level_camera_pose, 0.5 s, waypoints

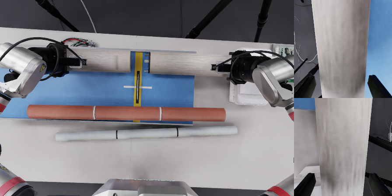R 354 877 110, -15 97 19, 3 -19 98, 86. L -298 879 135, 17 97 18, -4 19 -98, 85. Camera 1095, 2 100 -2, 100 -2 0
R589719278485597519503481598086 L425720284517597518496519402085

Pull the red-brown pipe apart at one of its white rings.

R586712275485597519503481598086 L425714282517597518496519402086
